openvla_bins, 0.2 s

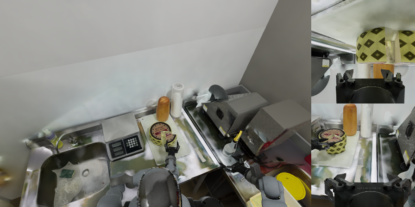R 462 370 1030, -33 -14 93, 90 -34 27, 102. L 136 301 1254, 14 -51 85, -99 -8 11, 73. Camera 1243, -2 -69 -72

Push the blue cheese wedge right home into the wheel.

128 128 128 128 128 128 255 135 130 124 127 129 127 77
